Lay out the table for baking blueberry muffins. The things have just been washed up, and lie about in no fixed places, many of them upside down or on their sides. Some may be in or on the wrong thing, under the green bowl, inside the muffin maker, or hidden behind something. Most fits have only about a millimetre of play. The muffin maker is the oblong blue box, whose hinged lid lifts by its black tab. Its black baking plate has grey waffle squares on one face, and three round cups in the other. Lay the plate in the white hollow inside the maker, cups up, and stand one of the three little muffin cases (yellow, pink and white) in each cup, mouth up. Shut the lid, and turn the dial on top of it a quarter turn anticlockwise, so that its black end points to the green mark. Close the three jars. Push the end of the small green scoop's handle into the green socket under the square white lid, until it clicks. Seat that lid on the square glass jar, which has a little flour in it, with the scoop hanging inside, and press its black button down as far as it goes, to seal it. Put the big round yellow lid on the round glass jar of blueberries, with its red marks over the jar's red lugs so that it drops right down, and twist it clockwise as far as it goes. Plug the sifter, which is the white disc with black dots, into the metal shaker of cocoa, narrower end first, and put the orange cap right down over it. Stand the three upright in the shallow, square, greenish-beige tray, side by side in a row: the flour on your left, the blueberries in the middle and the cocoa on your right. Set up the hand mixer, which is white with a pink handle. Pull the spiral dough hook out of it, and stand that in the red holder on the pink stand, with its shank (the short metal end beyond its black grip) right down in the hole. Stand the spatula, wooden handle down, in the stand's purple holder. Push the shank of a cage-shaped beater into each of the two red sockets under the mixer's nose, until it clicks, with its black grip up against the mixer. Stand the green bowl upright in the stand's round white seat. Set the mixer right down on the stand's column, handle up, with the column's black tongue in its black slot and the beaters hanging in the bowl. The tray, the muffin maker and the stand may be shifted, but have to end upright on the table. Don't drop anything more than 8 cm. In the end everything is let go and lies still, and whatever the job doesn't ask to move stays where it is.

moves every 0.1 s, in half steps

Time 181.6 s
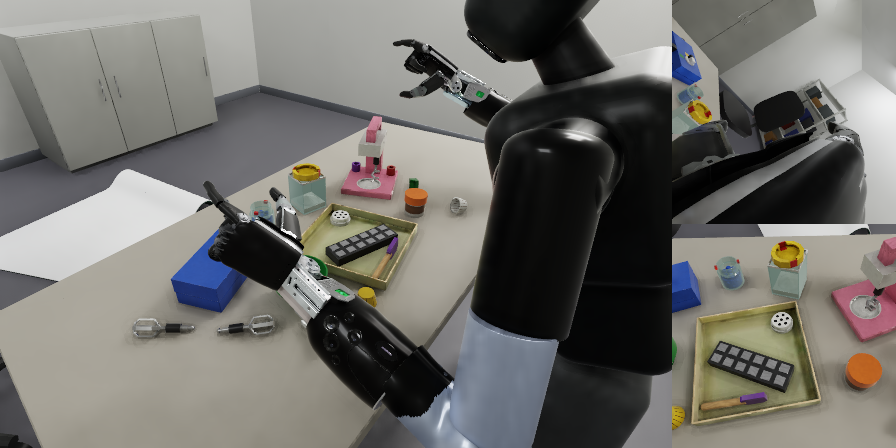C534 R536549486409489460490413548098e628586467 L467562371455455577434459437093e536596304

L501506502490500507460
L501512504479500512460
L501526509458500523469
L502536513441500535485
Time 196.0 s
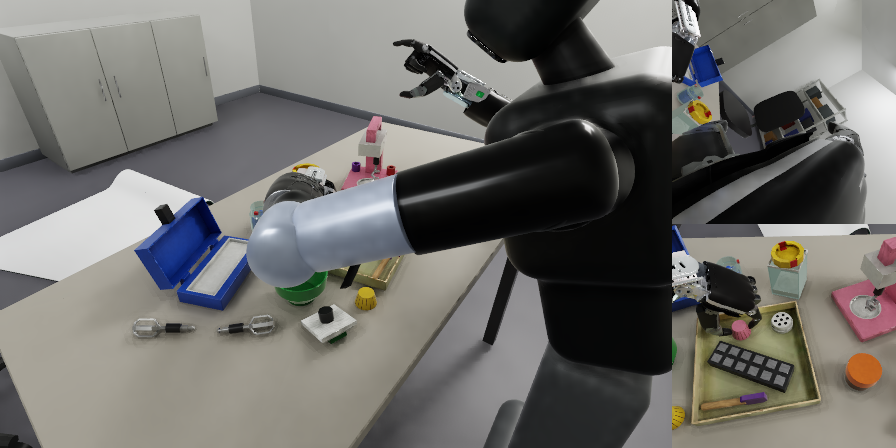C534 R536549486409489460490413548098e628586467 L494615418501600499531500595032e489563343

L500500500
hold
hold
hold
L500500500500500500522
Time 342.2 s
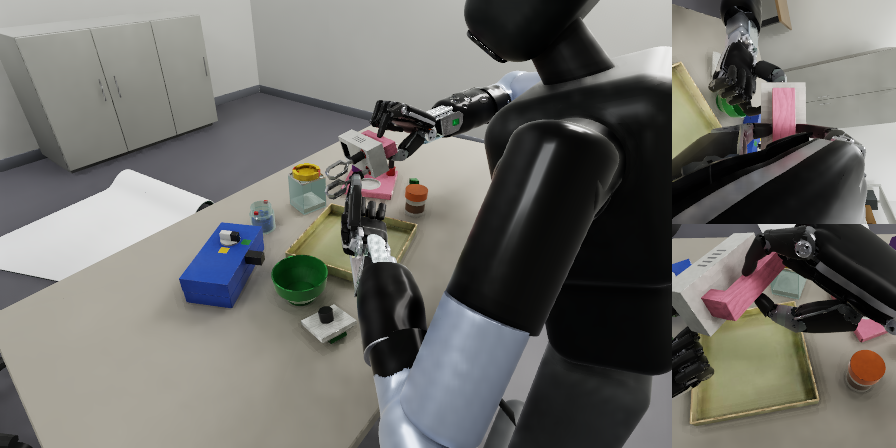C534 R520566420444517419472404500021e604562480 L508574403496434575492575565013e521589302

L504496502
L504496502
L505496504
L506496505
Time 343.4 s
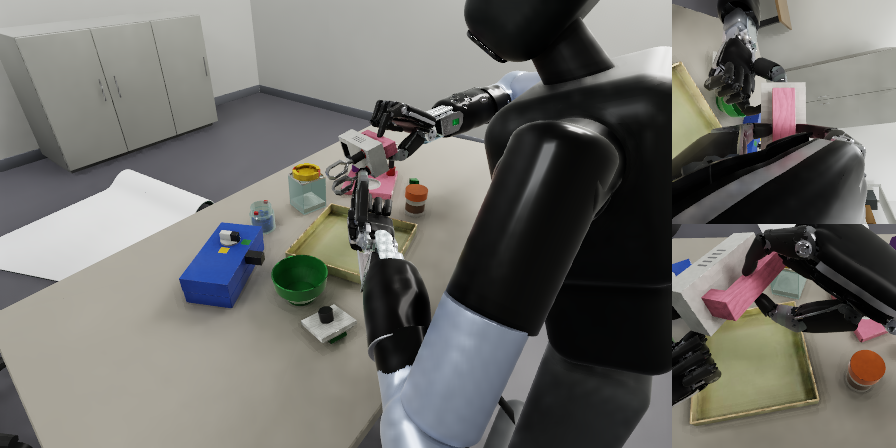C534 R520566420443517419472404500021e604562480 L510573404495434575492575565013e521590304

L507496503
L500500500500500500491
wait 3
L500500500500500500524
L500500500500500500524
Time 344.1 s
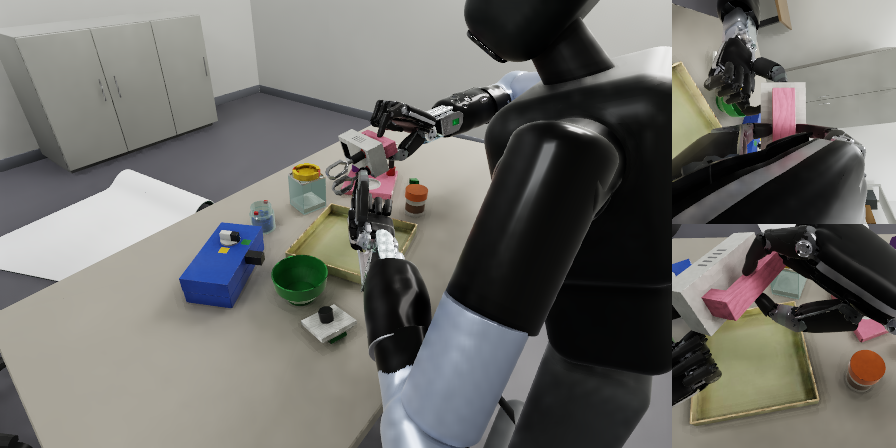C534 R520566420444517419472404500021e604562480 L510573404495435575491575565020e522591304

L500500500500500500516
L500500500500500500505
hold
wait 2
L501506494
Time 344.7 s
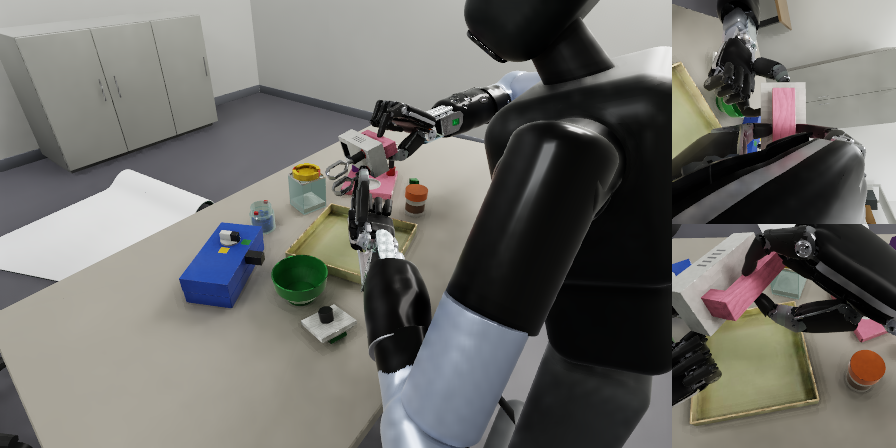C534 R520566420444517419472404500021e604562480 L510574404495434575491575565028e522590303

L501510487
L501522474
L503532463
L502540459
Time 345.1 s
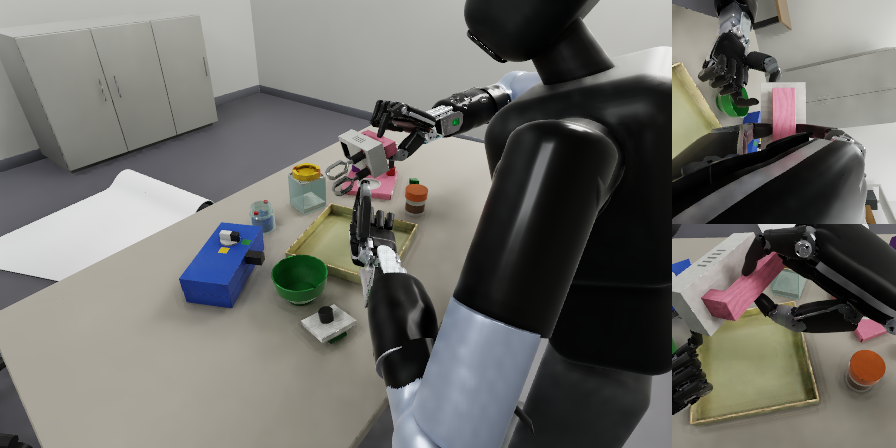C534 R520566420444517419472404500021e604562480 L511578398495434575491575566028e524588298

L501540457
L491524460492500513500
L480506462487502527500
L462478468482504547500
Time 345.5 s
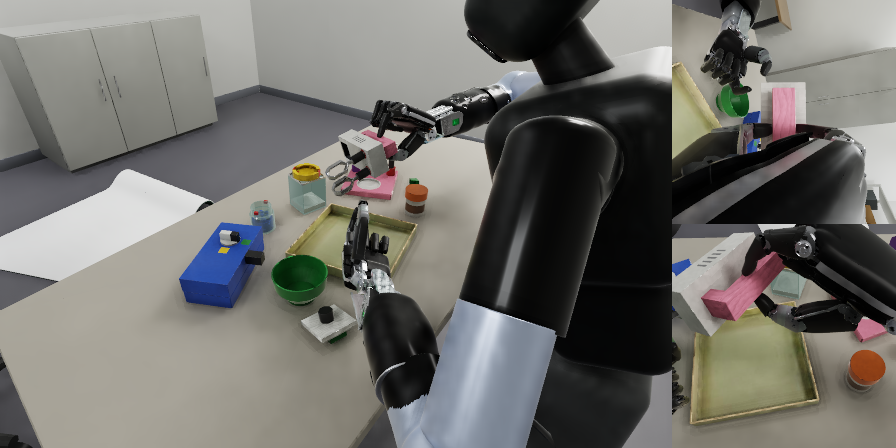C534 R520566420444517419472404500021e604562480 L508581390505439579481577560028e522580291

L449462470477506564500
L435466471475506572500
L429478470474506573500
L423490469472504574500
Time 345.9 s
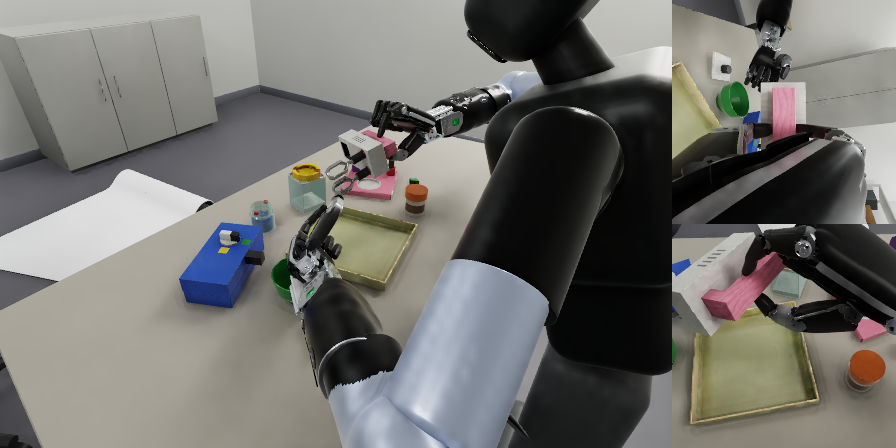C534 R520566420444517419472404500021e604562480 L495576384535466588444568548028e512564286

L419496467472506574500e471438494
L423506469474506573500e477450499
L429516470473504571500
L441536476473504571500
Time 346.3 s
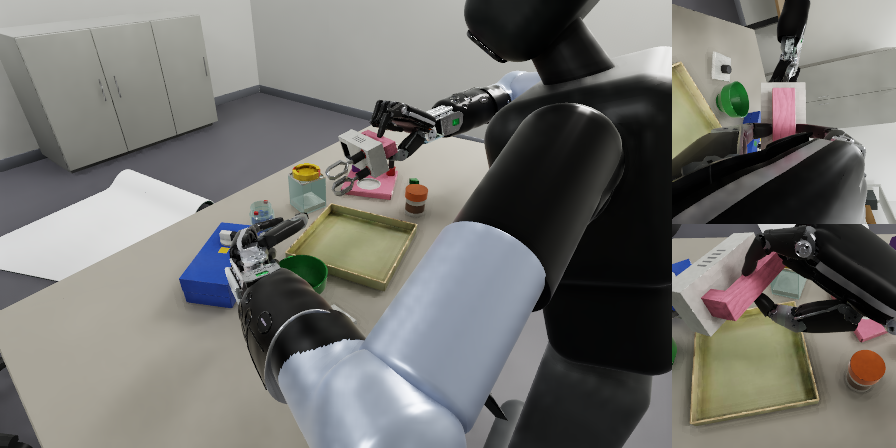C534 R520566420444517419472404500021e604562480 L481578378546503589419542540028e507553286

L452554481474506573500
L460564485475504567500
L463566487476504566500
L476548490484504546500
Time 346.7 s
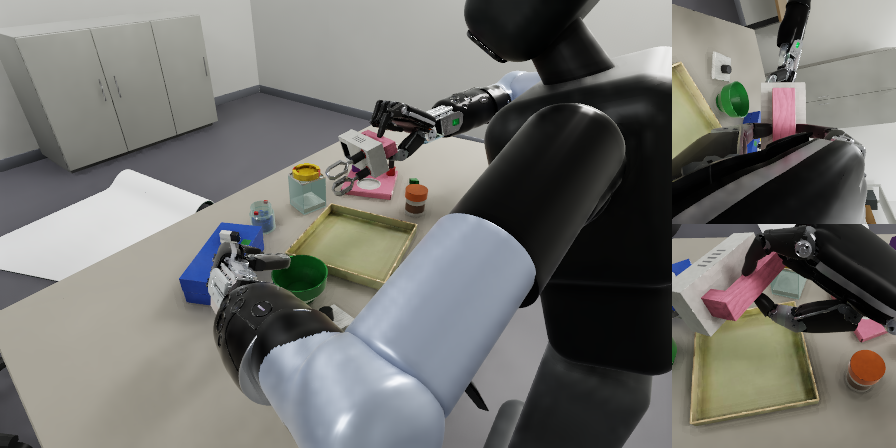C534 R520566420444517419472404500021e604562480 L472593374536545582408501540028e504552288

L485528496490502527500
L492512499495500513500
L497502500
hold
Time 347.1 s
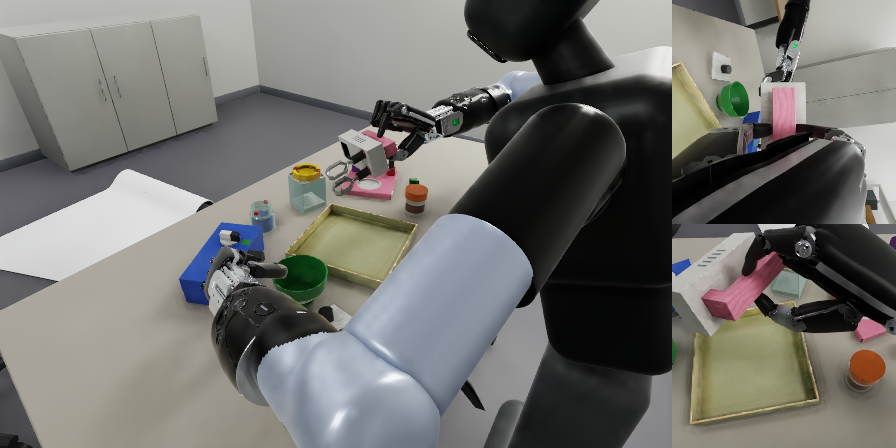C534 R520566420444517419472404500021e604562480 L471595373532551580409494540028e504553289

hold
L499514506
L503528510
L508540521
L509548530
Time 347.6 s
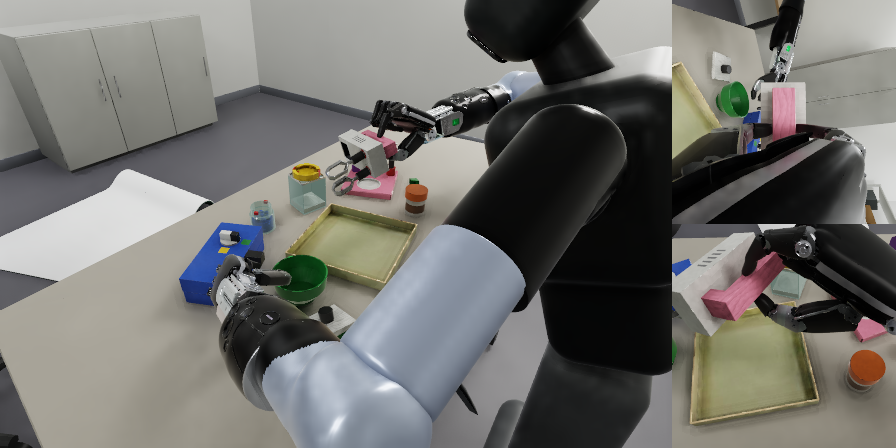C534 R520566420444517419472404500021e604562480 L472602376532551580409494540029e504558291

L509534526
L506514518
L500504510
L498502504
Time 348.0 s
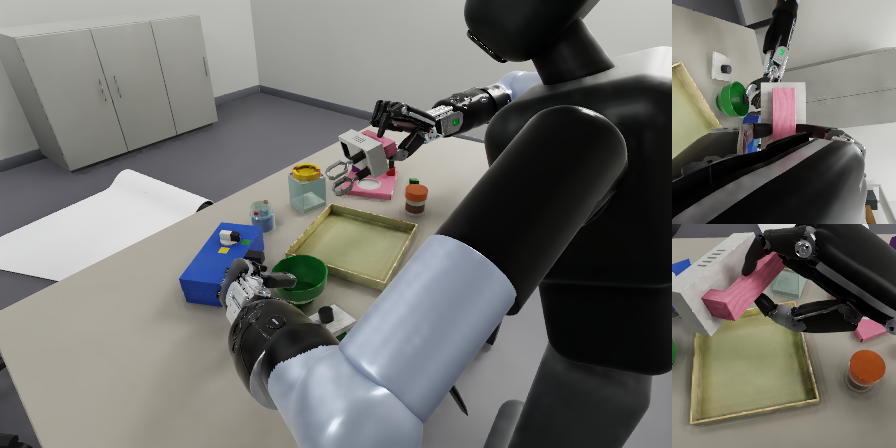C534 R520566420444517419472404500021e604562480 L473605379532551580409494540029e503562294

hold
hold
hold
L501502504
L503504508
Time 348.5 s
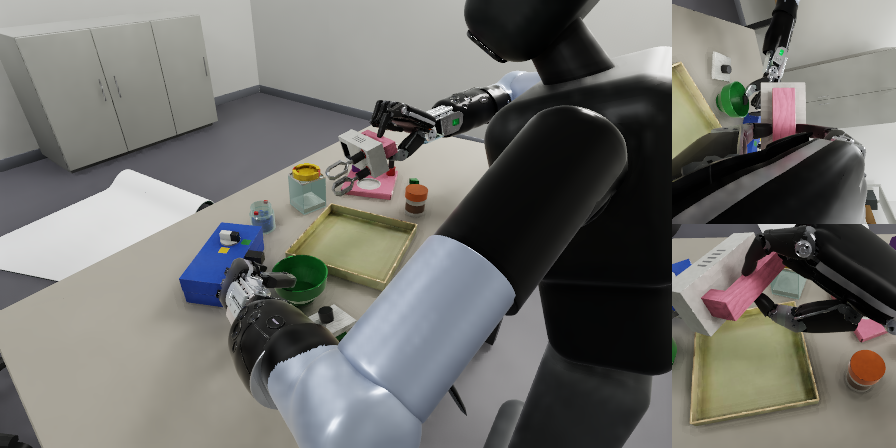C534 R520566420444517419472404500021e604562480 L473606380532551580409494540029e503563294

L505508514
L508510519
L506508515
L504506512
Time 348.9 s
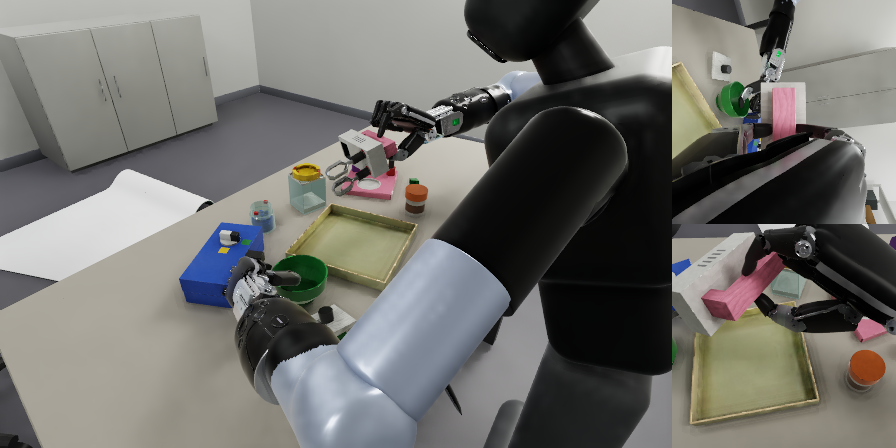C534 R520566420444517419472404500021e604562480 L474608383532551580409494540029e503565295

L501504504501500502469
L501502502501500502469
L500500500500500500492
hold
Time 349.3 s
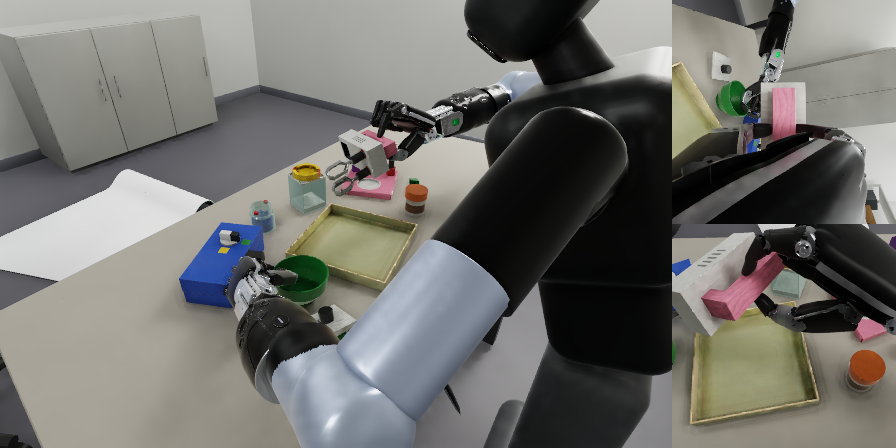C534 R520566420444517419472404500021e604562480 L475608383532551580409493540002e503565296

hold
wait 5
R508498514 L500492500
R517494527 L500482500
R536486558 L505464514
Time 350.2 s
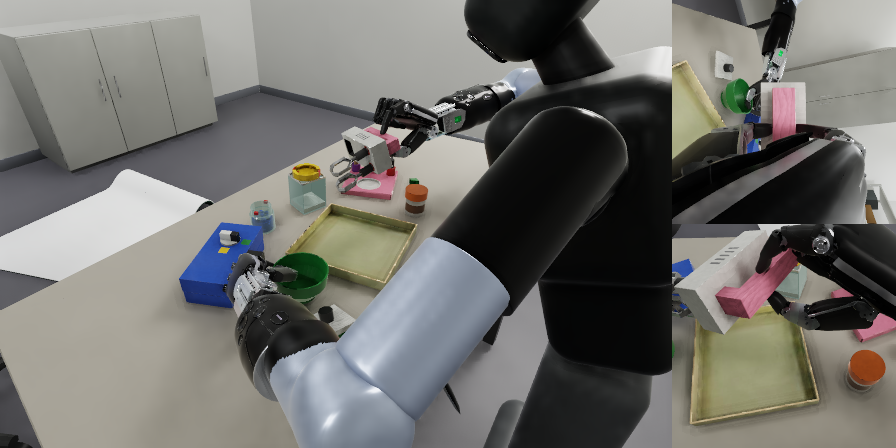C534 R523565424444517419471404500021e608559481 L475606384532551580409494540002e503565296

R551482581 L509450526500496500500
R559480596 L523442560503492500500
R560478597 L536442588504490502500
R560478600e578458486 L545454608504492499500
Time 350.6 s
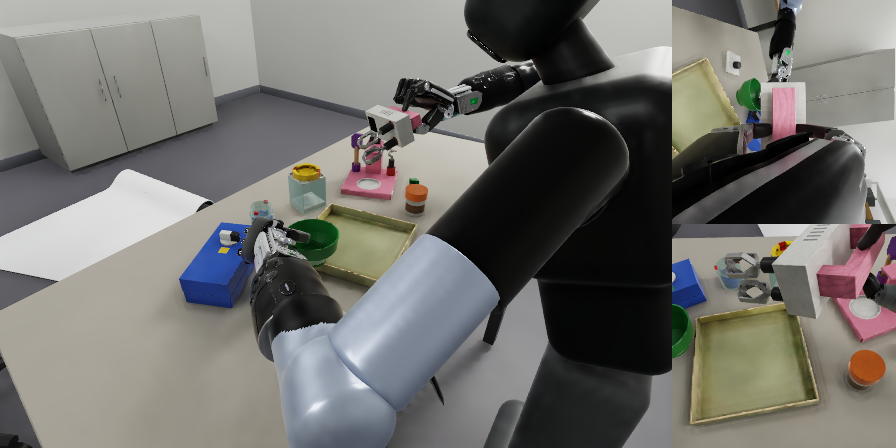C534 R536561443444517419472404500021e624549480 L480596397526552581406494534002e500567301

R561480602e568462481 L547466617504490499500
R560482597 L550480621503490500500
R557482592 L552488623504490502500
R541486567 L549494623504490499500
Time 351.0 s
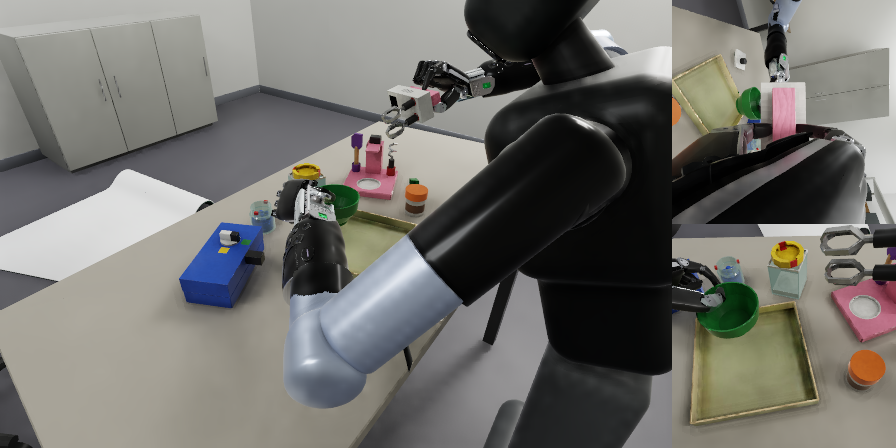C534 R548557462444517419472404500021e635541477 L490593422519551584404494526002e499578321

R524492544 L550494621504490499500
R512496521 L549496623503488500500
R503498508 L550500621503488500500
L549512620503490500500
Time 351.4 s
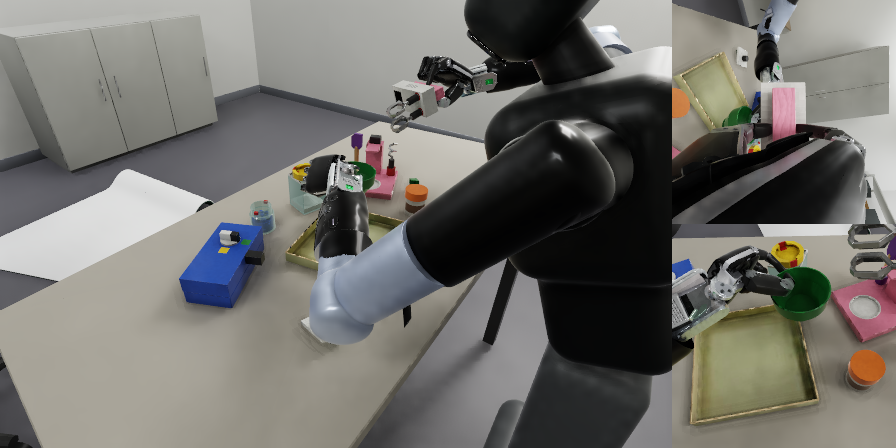C534 R550556466444517419471404500021e636540476 L500594447512550586402494517002e505586346

L548520618502490499500
L539526602502490499500
Re504512499 L533528587503492500500
Re504512499 L521528566
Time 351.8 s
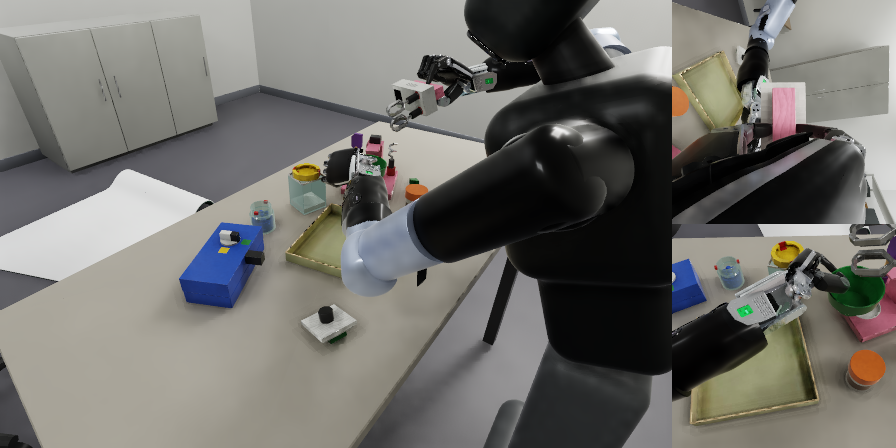C534 R550556467443517419472404500021e637540476 L508600467507549587401494511002e514585366

L517524554
L507516537
L505506524
L501500512
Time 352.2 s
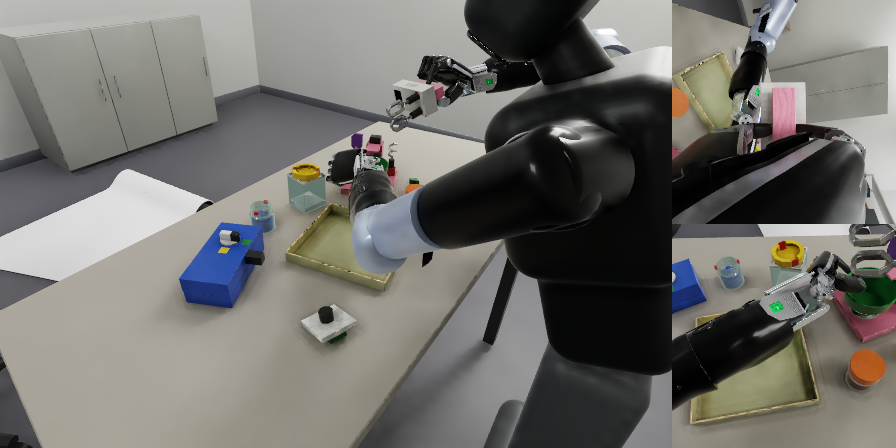C534 R550556467443517419472404500021e637541476 L510603474506550587401493511002e518582373

L501498504
hold
hold
hold
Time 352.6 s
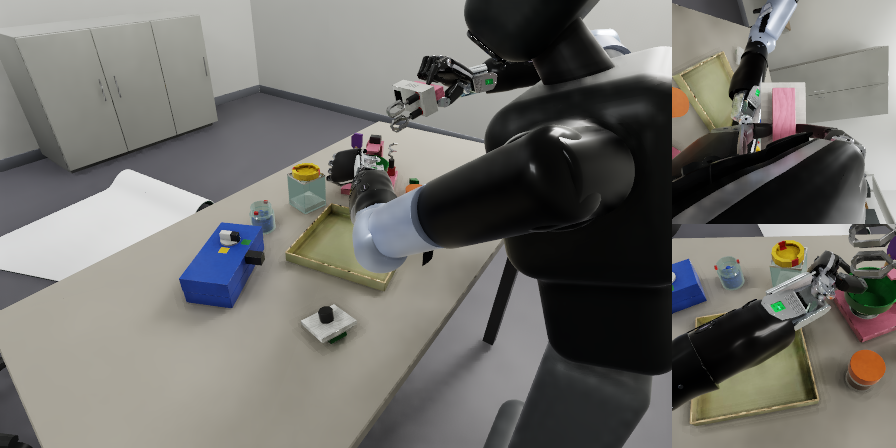C534 R550556467443517419472404500021e637541476 L510603474506549587401493511002e518582374

L501500502
L503504500498500501500
L503506500
L500506500
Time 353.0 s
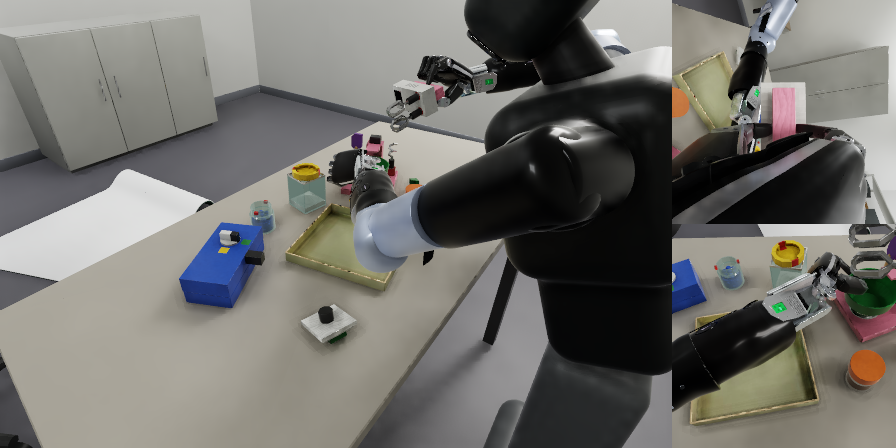C534 R550556467443517419472404500021e637541476 L510604474506550586401493511002e518582374

L500506500
L502506499
L503508500
L502510499
